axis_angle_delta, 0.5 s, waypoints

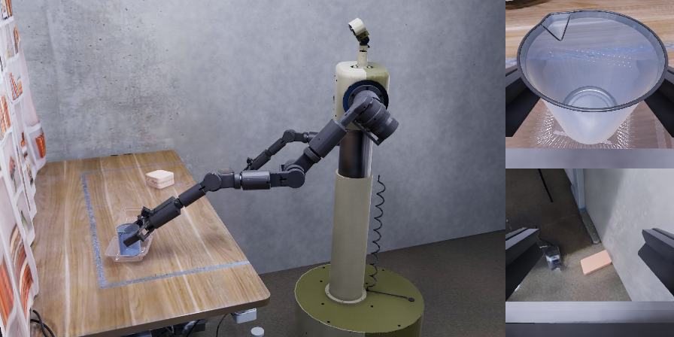R 595 -411 -108, 73 1 -68, 1 -100 -1, 78. L 862 608 65, 82 24 -52, 28 -96 0, 69. Base. Camera 317 2089 863, 8 -94 -34, -100 -8 0

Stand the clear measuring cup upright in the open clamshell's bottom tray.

right position: 0.0 0.0 0.0
left position: -1.4 -0.3 1.2; rotation: 0.76 -0.65 -0.04 0.4; gripper: 7.8
base: 0.0 0.0 0.0
